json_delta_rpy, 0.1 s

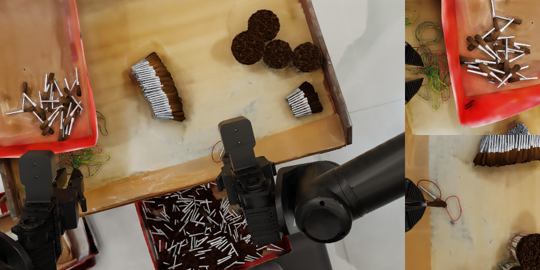R 357 -10 60, 35 1 -94, 3 -100 0, 4. L 401 301 60, 40 -11 -91, -26 -97 0, 14. Camera 371 64 1062, 4 -2 -100, -26 -97 1

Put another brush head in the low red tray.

{"right": {"position": {"x": -10.0, "y": 9.3, "z": -1.9}, "rotation": {"roll": -0.1, "pitch": 0.0, "yaw": 3.1}, "grip": 0.00}, "left": {"grip": 0.15}}
